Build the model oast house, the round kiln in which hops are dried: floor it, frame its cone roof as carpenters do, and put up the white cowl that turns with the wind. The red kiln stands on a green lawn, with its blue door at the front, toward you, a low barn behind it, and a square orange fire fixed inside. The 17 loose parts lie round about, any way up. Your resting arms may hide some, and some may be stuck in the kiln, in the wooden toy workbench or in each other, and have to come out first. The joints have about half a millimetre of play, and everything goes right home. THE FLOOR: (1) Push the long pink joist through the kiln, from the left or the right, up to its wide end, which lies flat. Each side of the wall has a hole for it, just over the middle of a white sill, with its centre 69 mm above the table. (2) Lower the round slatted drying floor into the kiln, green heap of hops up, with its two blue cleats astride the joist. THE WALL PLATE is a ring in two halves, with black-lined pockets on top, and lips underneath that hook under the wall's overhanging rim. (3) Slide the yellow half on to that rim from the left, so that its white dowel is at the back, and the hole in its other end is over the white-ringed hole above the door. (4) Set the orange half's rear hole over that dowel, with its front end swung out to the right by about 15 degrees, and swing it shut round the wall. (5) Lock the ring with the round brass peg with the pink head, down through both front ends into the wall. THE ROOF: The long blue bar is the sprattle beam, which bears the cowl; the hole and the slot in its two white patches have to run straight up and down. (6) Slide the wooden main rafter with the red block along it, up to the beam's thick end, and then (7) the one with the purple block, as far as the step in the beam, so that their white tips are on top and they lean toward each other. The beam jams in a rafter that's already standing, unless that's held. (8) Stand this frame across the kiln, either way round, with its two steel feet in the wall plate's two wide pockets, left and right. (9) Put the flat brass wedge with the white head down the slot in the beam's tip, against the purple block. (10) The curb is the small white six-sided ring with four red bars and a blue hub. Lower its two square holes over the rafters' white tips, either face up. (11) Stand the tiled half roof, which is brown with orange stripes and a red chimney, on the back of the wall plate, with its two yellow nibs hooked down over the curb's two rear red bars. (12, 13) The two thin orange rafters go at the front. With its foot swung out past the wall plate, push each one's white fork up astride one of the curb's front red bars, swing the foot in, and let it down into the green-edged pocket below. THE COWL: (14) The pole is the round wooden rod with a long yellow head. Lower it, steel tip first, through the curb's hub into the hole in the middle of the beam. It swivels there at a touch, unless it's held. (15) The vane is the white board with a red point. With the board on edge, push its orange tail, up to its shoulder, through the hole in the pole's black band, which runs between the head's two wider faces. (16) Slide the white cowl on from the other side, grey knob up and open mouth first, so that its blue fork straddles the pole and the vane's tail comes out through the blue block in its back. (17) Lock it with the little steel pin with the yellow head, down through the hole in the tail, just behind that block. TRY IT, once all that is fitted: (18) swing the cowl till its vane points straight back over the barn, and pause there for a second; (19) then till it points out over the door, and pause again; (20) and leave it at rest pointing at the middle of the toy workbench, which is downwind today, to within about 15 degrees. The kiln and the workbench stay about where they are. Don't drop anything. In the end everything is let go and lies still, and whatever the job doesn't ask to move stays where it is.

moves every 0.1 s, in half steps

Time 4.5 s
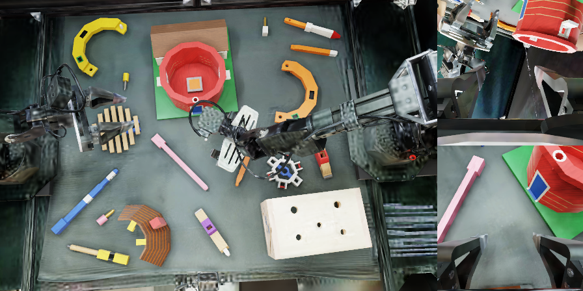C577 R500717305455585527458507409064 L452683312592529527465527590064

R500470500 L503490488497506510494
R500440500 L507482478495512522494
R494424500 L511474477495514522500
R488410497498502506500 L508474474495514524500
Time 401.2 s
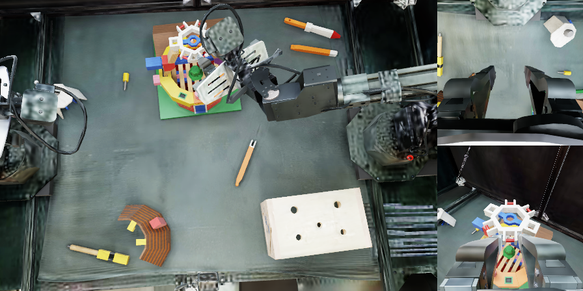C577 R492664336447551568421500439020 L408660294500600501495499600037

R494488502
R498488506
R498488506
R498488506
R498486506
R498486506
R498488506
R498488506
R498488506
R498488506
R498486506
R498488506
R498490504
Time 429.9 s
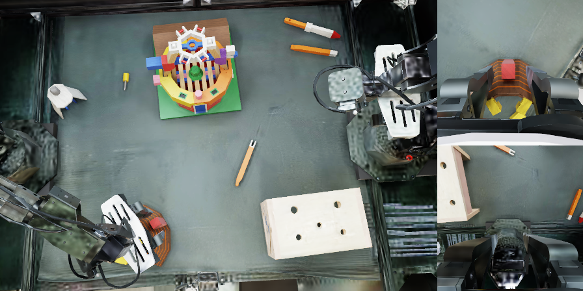C577 R570657301497600501504501400036 L466698251524596514552499415041

R496514492496498492500 L506520504
R496514492496498492500 L504518504
R498514492496498492500 L504518504
R498514494498498492500 L504522504
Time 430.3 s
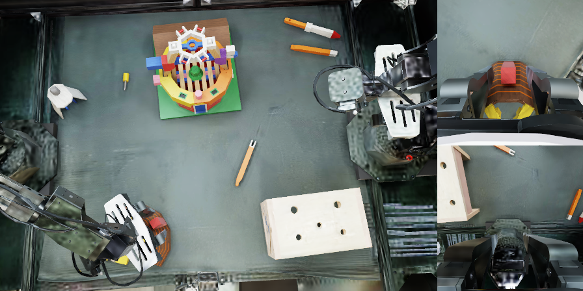C577 R570657301497600501504501400036 L466701252524596514552499415041

R498514494498498492500 L504522504
R498514492496498492500 L504520504
R498514492496498492500 L502514504
R498514492496498492500 L502508502
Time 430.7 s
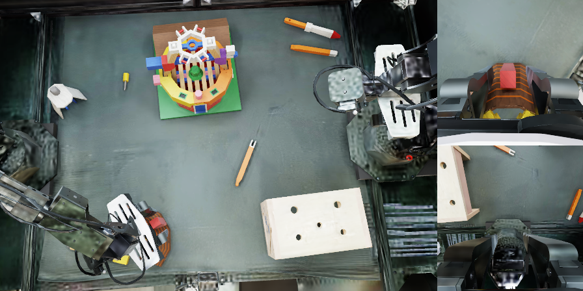C577 R570657301497600501504501400036 L467704252524596514552499415041

R498514494498498492500 L500504502
R498514494498498492500 L500504502
R498514492496498492500 L500504502
R498514492496498492500 L500504502
R496514492496498492500
R496514494498498492500 L500504502
R496514494498498492500 L500504502
R498514492496498492500 L500504502
R498514492496498492500 L500504502
R498514492496498492500
R496514494498498492500 L500504502
R496514494498498492500 L500504502
R496514492496498492500 L500504502
R496514492496498492500
R496514492496498492500
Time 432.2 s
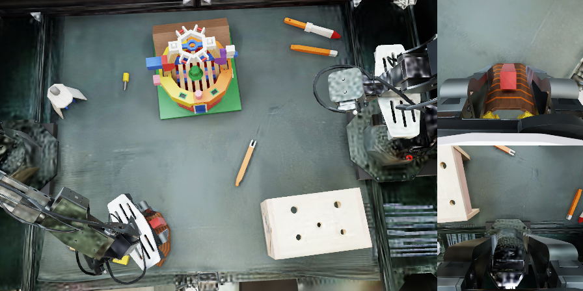C577 R570657301497600501504501400036 L467704252523596514553500415041

R498514494498498492500 L500500502500500502460
R496514494498498492500 L500500500500500502460
R498514492496498492500 L502498500500500500472
R498514492496498492500 L500498498500500500483
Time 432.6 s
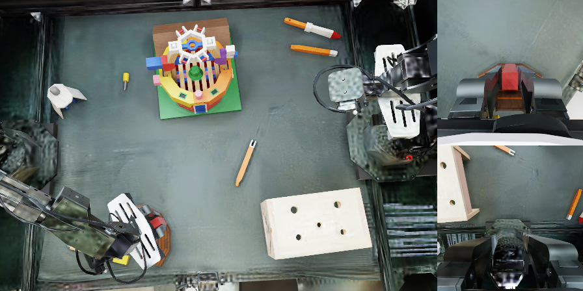C577 R570657301497600501504501400036 L467704253523596514553500415018

R496514492496498492500 L502498498500500500483
R498514494498498492500 L502498498500500500483
R498514494498498492500
R498514492496498492500
R496514492496498492500
R498514492496498492500
R496514494498498492500
R498514494498498492500
R498514492496498492500
R496514494496498492500
R496514492496498492500
R498514494498498492500
R498514494498498492500
R498514492496498492500
R498514492496498492500
R498514492496498492500 L500486498
R498514494498498492500 L500472498
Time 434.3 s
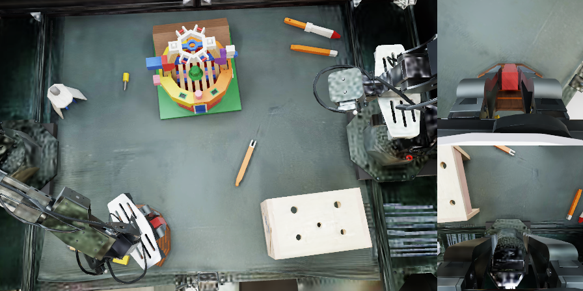C577 R570657301497600501504501400036 L467704253522596515553501415018

R496514494498500492500 L500458498
R498514492496498492500 L500452498
R496514492496498492500 L500440498
R498514492496498492500 L502428498
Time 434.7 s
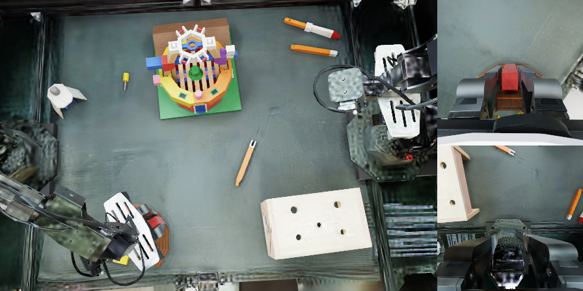C577 R570657301497600501504501400036 L467697253522596515553502416018

R498514494498498492500 L502446498
R496514494498498494500 L500470498
R496514492496498492500 L500486498
R496514492496498492500 L500488498
